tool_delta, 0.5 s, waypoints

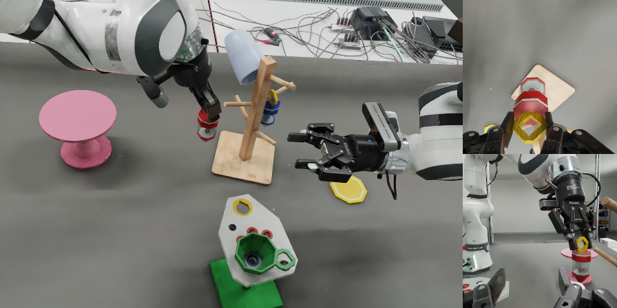R 207 546 494, -100 -2 -9, -9 1 100, 64. L 32 545 586, 35 92 16, -49 3 87, 38. Camera 787, 11 75 65, 99 -14 0

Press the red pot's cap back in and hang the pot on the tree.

R501501500500500500501 L487502508499500499462
